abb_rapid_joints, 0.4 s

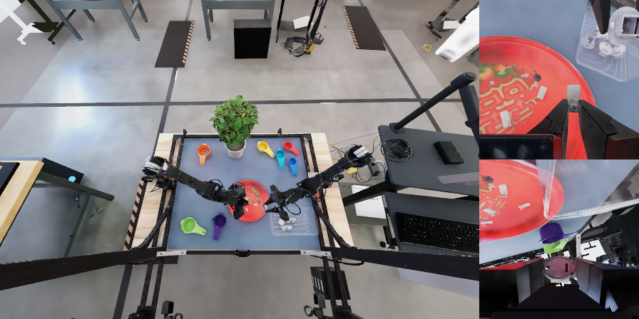R joints 28 75 30 15 7 24, -158 -120 138, -29 81 -51, -94 -16 29, 33. L joints -19 106 65 -1 -10 -36, -131 -18 125, -7 -76 -64, -91 -21 35, 8. Camera -301 19 1035, 43 0 -90, 0 -100 0
T_ROB_R: MoveAbsJ [28.1,75.3,29.6,15.2,7.3,23.5], vmax, fine, tool0;
T_ROB_R: g_MoveTo 32.6;
T_ROB_L: MoveAbsJ [-19.2,105.9,65.2,-1.3,-10.4,-36.1], vmax, fine, tool0;
T_ROB_L: g_MoveTo 7.7;

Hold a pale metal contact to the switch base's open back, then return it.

T_ROB_R: MoveAbsJ [32.0,73.9,32.7,4.0,10.0,17.7], vmax, fine, tool0;
T_ROB_R: g_MoveTo 0.0;
T_ROB_L: MoveAbsJ [-18.5,107.7,68.7,-10.4,-8.3,-28.6], vmax, fine, tool0;
T_ROB_L: g_MoveTo 0.0;
